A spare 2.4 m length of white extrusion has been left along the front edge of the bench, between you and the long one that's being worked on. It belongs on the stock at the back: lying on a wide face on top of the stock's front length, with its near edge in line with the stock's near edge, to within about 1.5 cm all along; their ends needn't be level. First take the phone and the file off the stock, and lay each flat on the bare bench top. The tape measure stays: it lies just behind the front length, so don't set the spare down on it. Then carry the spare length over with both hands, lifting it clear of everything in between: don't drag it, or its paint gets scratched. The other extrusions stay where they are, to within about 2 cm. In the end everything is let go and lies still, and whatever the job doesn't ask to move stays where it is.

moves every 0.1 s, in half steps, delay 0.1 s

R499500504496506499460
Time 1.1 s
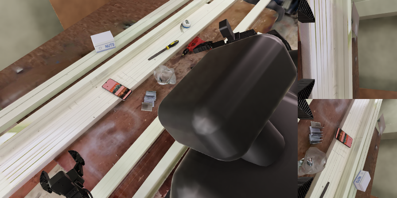C558 R543654397419556517520499598106e618635307 L404691298433528569571499570105e509649201

R500500510491512498460
R496498517484524495460
R496498525478534493460e497506549
R490494528479534494468e489510565
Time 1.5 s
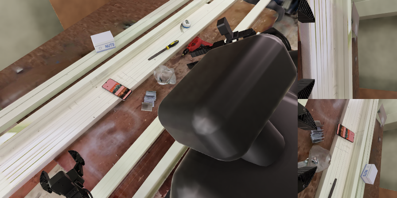C558 R543655399424561522534509593067e617636311 L404691298433528569571499570105e509649201

R493494528481532492479
R490494522484526495488
R488492521487520497500
R491496521487522497500
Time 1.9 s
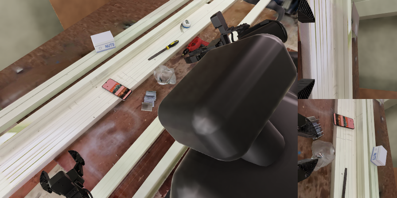C558 R542655404433568529554519582041e614638323 L404691298433528569571499570105e509649201

R500498526485526493500
R507498536479536491500e553432584
R507496542472546490500e548426590
R506498563465558490500e557404599
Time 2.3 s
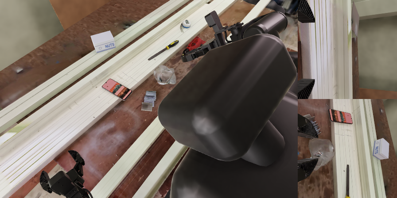C558 R540658407437571531562522575040e617633331 L404691298433528569571499570105e509649201

R507502585459572488500e552392611
R507526610452584487500e532402617
R512554630446594485500e503418621
R516586643448596484500e473446611
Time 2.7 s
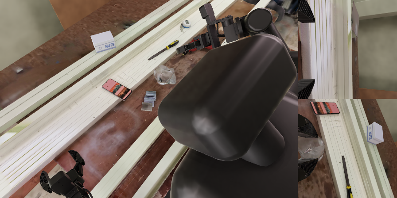C558 R535657420445574538578530555040e621625343 L404691298433528569571499570105e509649201

R510602638459588488500e448476594
R490592615484564495500
R472574603497552500500
R469568596500552503500
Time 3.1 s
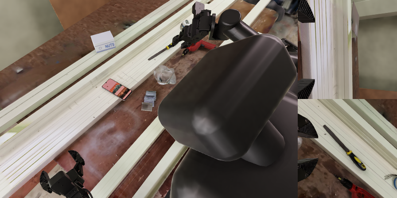C558 R536674447473585546595531497040e612621359 L404691298433528569571499570105e509649201

R468566587502554504500
R469564577503554505500
R468558569502554507500
R471552559502550507500
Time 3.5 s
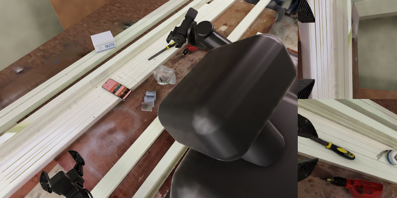C558 R533687465492583555586534462040e592629364 L404691298433528569571499570105e509649201

R472546554503546505500
R477532538502534504500
R481520523500522503500
R492508514500510503500
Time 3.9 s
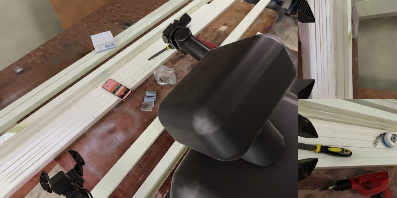C558 R530696474506582557571537439040e573632366 L404691298433528569571499570105e509649201

R493502502
hold
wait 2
R501514506499502502500
R503526512497504500500
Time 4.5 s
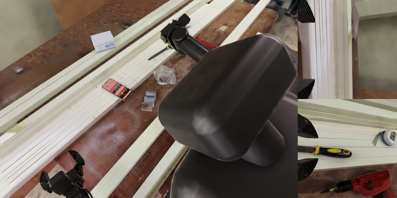C558 R529697476507582557568537437040e569631367 L404691298433528569571499570105e509649201

R505540517494504501500
R504544521494504501500
R505538517
R500528513
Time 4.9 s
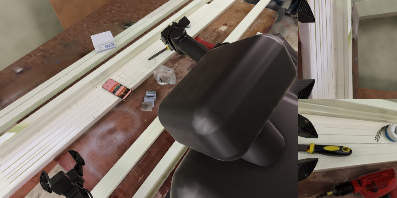C558 R530704479508584554566536435040e562627370 L404691298433528569571499570105e509649201

R498520512
R500518510
R500512503
R502510494
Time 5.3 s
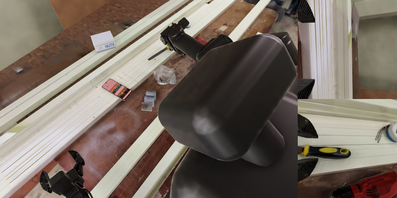C558 R530707483508583555566537435040e556622374 L404691298433528569571499570105e509649201

R502510491
R502510491
R502510491
R501510493
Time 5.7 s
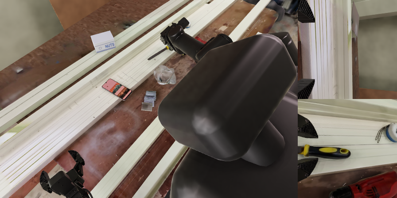C558 R530707483508583555566537435040e556621374 L404691298433528569571499570105e509649201

R501510493
R502510491
R502510491
R501510493
